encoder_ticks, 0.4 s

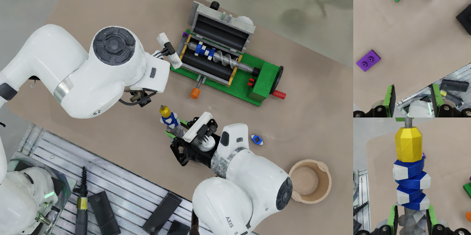R joints 51 -16 -2 -138 69 153 -78, 359 57 242, 13 80 -59, 96 -25 -13, 38. L joints -10 -19 -15 -114 -5 96 8, 404 191 307, 0 0 -100, -53 -84 0, 50. Camera 275 16 1325, 10 5 -99, 44 -90 0
2624,1869,2028,480,2830,3792,1164,38,1935,1832,1875,747,1994,3140,2142,50

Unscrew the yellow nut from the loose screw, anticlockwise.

2649,1795,1935,384,3094,3747,823,0,1898,1861,1852,786,1996,3131,2201,50
